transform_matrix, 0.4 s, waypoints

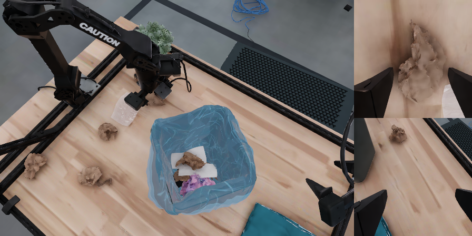R 153 -271 194, 30 60 -74, 89 -45 0, 79. L 158 250 12, 0 -1 -100, -100 6 0, 59. Camera -110 -60 710, 33 25 -91, 57 -82 -1
right matrix: 0.336 0.891 0.305 0.153 0.656 -0.454 0.603 -0.271 0.676 -0.003 -0.737 0.194; gripper: 0.079
left matrix: -0.058 -0.998 0.001 0.158 -0.998 0.058 -0.006 0.250 0.006 -0.001 -1.000 0.012; gripper: 0.059

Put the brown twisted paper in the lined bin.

right matrix: 0.337 0.891 0.304 0.153 0.656 -0.453 0.603 -0.271 0.675 -0.004 -0.738 0.194
left matrix: -0.058 -0.998 0.004 0.157 -0.998 0.058 -0.001 0.250 0.001 -0.004 -1.000 0.011; gripper: 0.042
